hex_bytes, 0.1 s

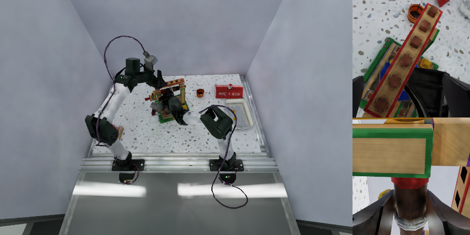R -97 734 636, -51 6 86, -1 -100 6, 33. L -126 625 629, 70 43 57, 68 -19 -70, 85. Camera 932, -4 86 51, 100 5 0

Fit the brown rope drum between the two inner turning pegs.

7F380C7F87E77DD7F3592800800800800800800000
